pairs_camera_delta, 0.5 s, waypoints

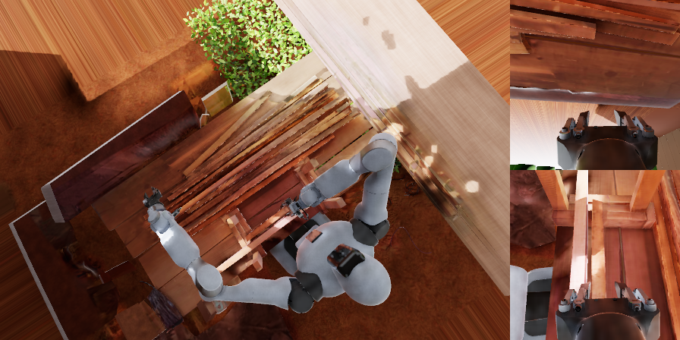R 153 222 1371, -35 37 86, -59 -80 11, 44. L -565 110 1357, -52 -41 75, -69 72 -8, 46. Camera 1531, -1 -13 -99

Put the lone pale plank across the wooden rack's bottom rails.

R: position x=+0 y=+0 z=+0 rotation rx=+0.0 ry=+0.2 rz=+0.0 grip=+2 | L: position x=-42 y=+32 z=-22 rotation rx=+0.4 ry=-1.3 rz=+0.2
